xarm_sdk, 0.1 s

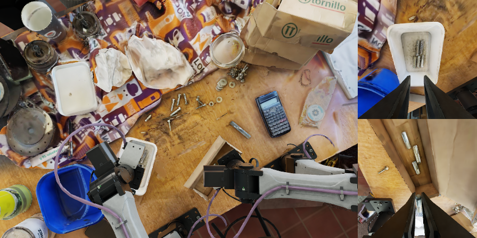R 116 -50 97, 4 -9 -100, 100 9 3, 11. L 267 242 126, -1 -1 -100, -74 -67 1, 24. Camera 302 45 948, 3 -2 -100, -51 -86 0
right.set_servo_cartesian([115.9, -49.6, 97.0, 178.2, 5.2, 95.0])
right.set_gripper_position(102)
left.set_servo_cartesian([267.0, 241.7, 126.4, 179.4, 0.1, -48.0])
left.set_gripper_position(229)

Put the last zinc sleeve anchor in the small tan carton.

right.set_servo_cartesian([124.2, -28.5, 60.7, 172.4, 0.3, 109.5])
right.set_gripper_position(0)
left.set_servo_cartesian([267.1, 241.9, 126.5, 179.4, 0.1, -47.9])
left.set_gripper_position(240)
